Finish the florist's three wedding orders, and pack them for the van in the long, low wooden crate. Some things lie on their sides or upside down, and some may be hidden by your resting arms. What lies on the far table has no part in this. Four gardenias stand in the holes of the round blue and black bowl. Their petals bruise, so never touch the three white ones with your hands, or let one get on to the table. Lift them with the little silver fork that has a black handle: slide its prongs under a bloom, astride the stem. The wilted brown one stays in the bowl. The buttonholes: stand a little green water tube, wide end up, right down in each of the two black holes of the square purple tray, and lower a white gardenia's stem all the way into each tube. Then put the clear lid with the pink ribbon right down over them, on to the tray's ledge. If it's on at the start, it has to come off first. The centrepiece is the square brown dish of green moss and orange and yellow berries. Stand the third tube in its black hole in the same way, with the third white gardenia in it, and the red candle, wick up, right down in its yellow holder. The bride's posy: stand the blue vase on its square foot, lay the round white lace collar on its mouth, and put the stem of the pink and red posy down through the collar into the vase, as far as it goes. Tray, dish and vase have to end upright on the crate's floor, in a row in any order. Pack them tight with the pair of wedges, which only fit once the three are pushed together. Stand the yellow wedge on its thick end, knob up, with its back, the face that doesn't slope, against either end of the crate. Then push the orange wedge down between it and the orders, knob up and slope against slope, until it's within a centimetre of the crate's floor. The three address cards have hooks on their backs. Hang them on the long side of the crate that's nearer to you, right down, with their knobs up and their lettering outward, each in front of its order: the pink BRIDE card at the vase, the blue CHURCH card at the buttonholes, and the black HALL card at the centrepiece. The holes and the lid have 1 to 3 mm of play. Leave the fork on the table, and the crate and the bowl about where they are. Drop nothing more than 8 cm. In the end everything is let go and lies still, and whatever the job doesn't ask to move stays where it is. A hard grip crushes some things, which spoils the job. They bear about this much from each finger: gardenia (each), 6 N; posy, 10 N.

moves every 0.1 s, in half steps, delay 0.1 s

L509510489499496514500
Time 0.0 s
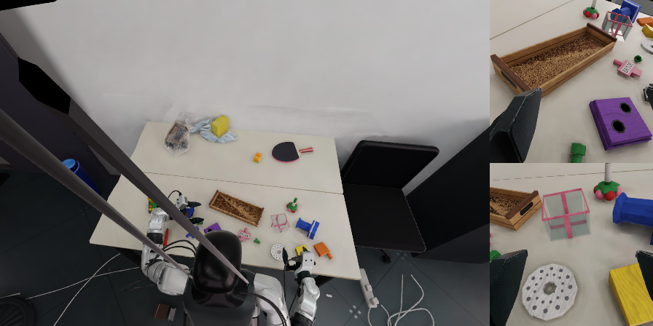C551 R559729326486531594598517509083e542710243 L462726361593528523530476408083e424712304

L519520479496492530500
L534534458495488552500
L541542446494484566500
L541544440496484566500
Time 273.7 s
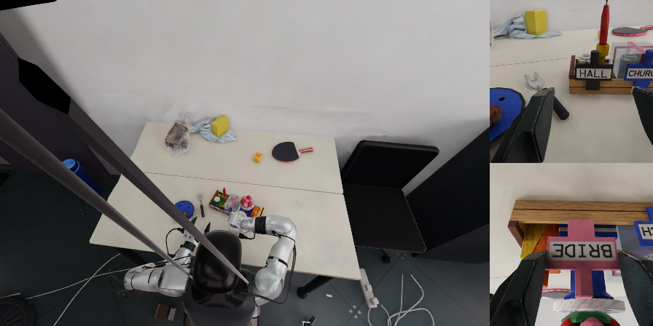C551 R508735359519587544408500539053e541681326 L463733356536500593593498464062e417708292

R496490506
R494490506
R496492506
R496494504
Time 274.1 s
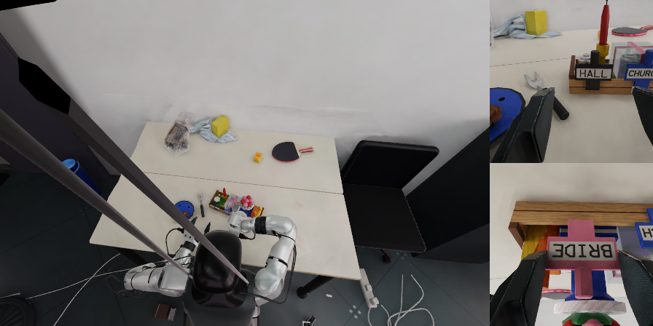C551 R508734360519587545408500539053e541681326 L463733356536500593593498464062e417708292

R498496502
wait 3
R496502502
R494502502
R494508502
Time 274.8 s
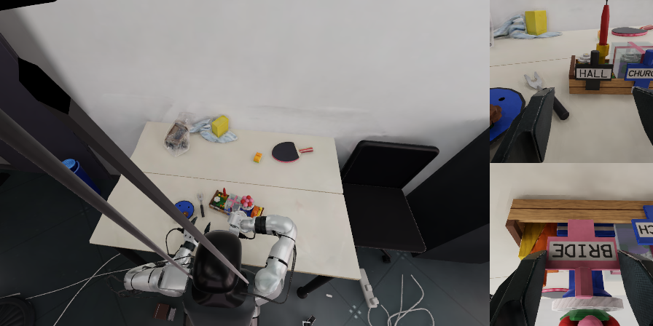C551 R507734360518587545408499539053e541681326 L463733356536500593593498464062e417708292

R498512502
R500516502e490492503
R502520498e490492503
R504516496
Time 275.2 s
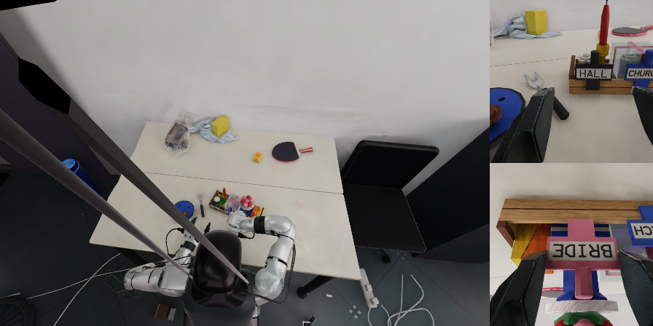C551 R506735361518587546408498538053e540681327 L463733356536500593593498464062e417708292

R504512496
R504506502
R504506508
R504504508
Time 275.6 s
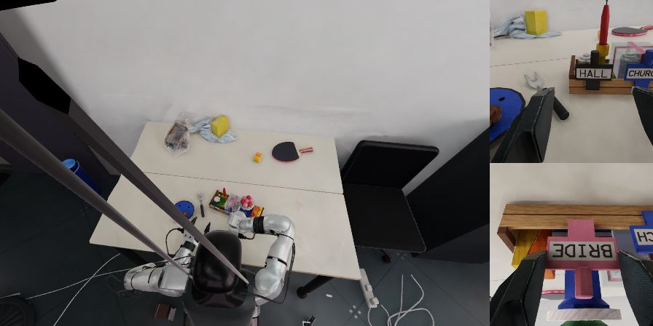C551 R506736361518587546408498539053e540680327 L463733356536500593593498464062e417708292

R504504504
R502510500
R502514500
R502516498
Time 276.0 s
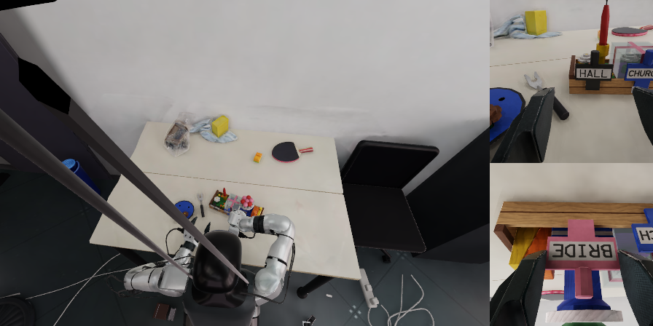C551 R507737362518587546408499539053e540680327 L463733356536500593593498464062e417708292

R504518498
R504520498
R502518500
R502514500
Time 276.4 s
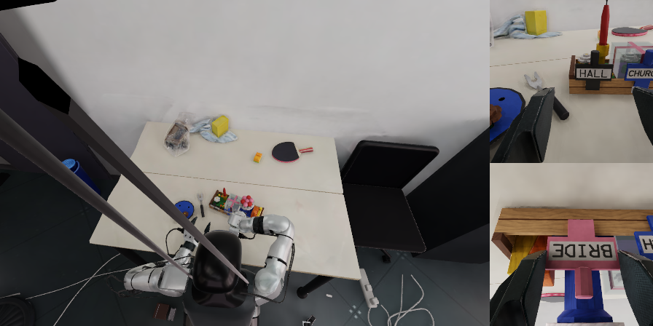C551 R507739362518587546408499539053e539681327 L463733356536500593593498464062e417708292

R502508500
R504506498e494494502
R504506498
R504506498
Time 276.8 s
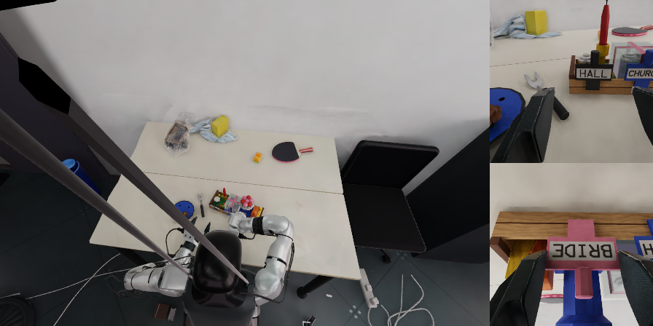C551 R507740362518587546408499538053e539682327 L463733356536500593593498464062e417708292

R502504498
hold
hold
hold
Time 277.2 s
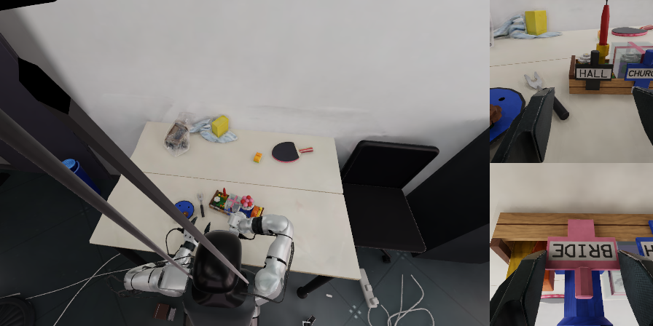C551 R507740362518587546408499539053e539681327 L463733356536500593593498464062e417708292

hold
R502502500500500498514
R502500500500500500509
R500500500500500500505
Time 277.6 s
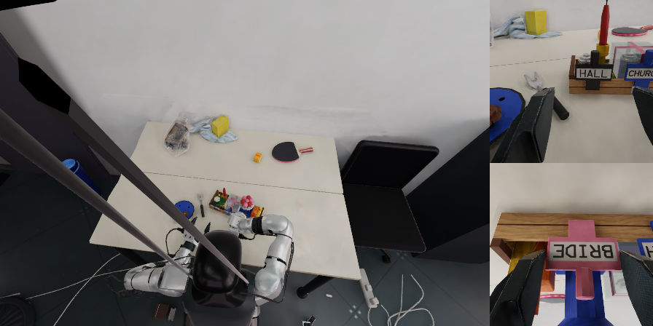C551 R507740361519587545408499539059e538681327 L463733356536500593593498464062e417708292

hold
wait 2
R498488498
R496476494
R493454488
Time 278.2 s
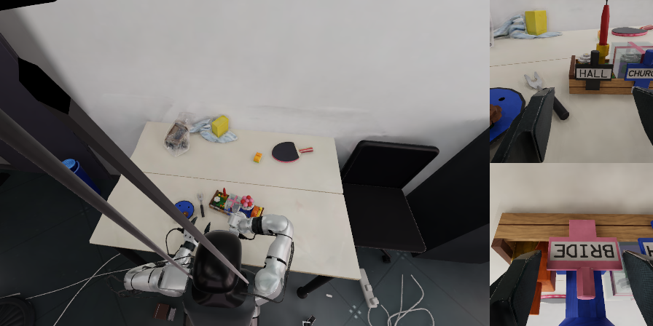C551 R507739361518587545408499539062e539680327 L463733356536500593593498464062e417708292

R493440484
R513436473
R530440460498500502500
R557448447
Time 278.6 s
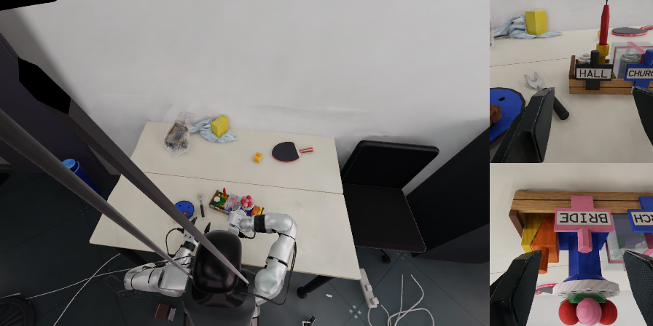C551 R508729359519587546408499540062e542674325 L463733356536500593593498464062e417708292

R571456436e575452440
R563470442e563460442
R545486447496494498500
R522502467494494498500
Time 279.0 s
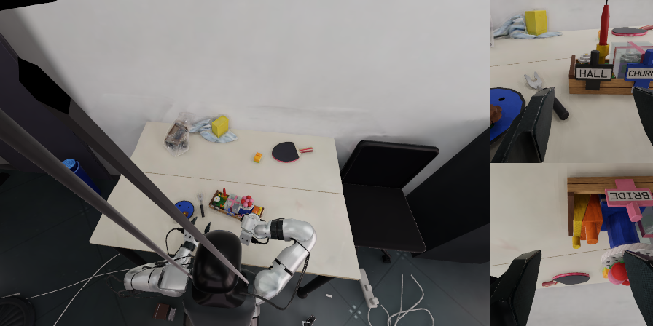C551 R520720350518586547409497541062e553667316 L463733356536500593593498464062e417708292

R509504483
R500506494
R502504496
R504504498
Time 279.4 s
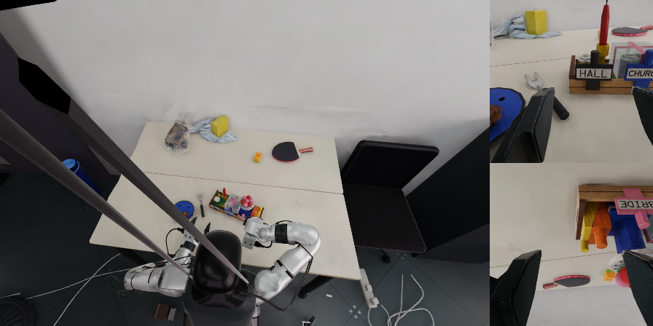C551 R522720347517587546408498539062e556666314 L463733356536500593593498464062e417708292

R504504498
R502502498
hold
hold
hold
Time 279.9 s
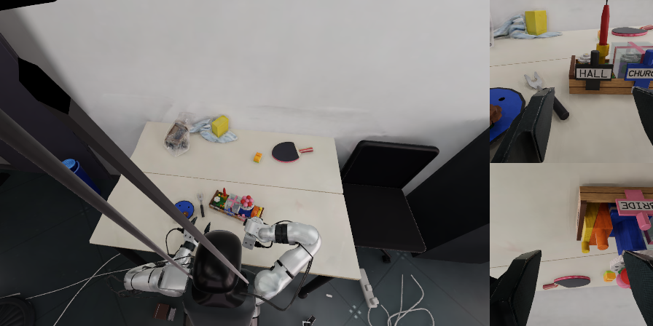C551 R522720347518587546408498539062e556666313 L463733356536500593593498464062e417708292

hold
hold
hold
hold
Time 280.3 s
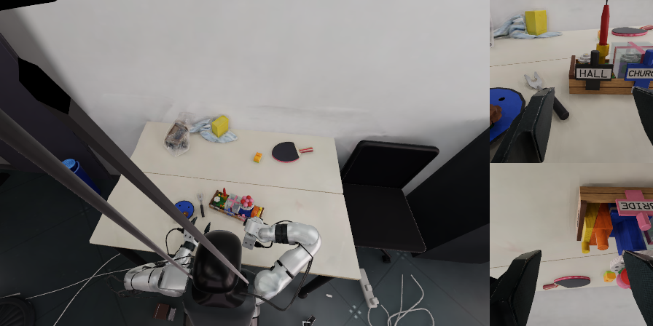C551 R522720347518587546408498539062e556666313 L463733356536500593593498464062e417708292

hold
hold
hold
hold
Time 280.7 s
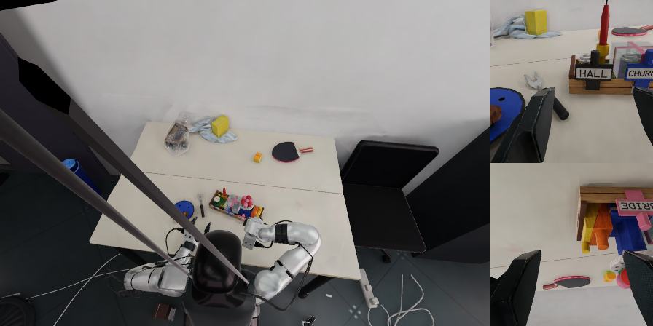C551 R522720347518587546408498539062e556666313 L463733356536500593593498464062e417708292

hold
hold
hold
hold
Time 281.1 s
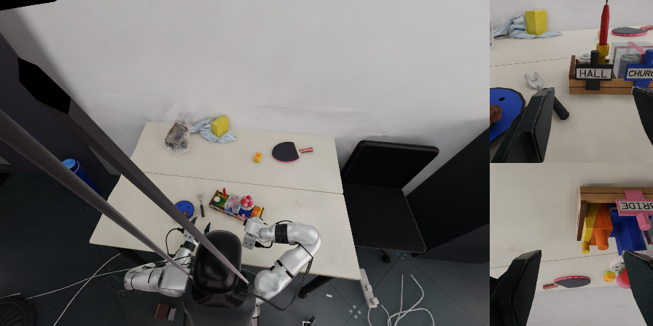C551 R522720347518587546408498539062e556666313 L463733356536500593593498464062e417708292

done
